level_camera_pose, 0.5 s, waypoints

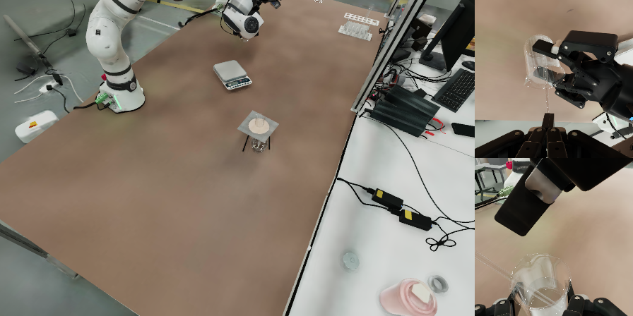R 87 794 1455, -3 58 81, 100 -1 4, 53. L 81 691 1460, -67 69 -27, 16 -21 -96, 0. Camera 880, 5 81 58, 100 -6 0
R522698614497558581600499504053 L520673615433569473516479404000

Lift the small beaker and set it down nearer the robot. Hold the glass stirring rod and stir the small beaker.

R522702614495559581600499506013 L518676616445578469523479405042
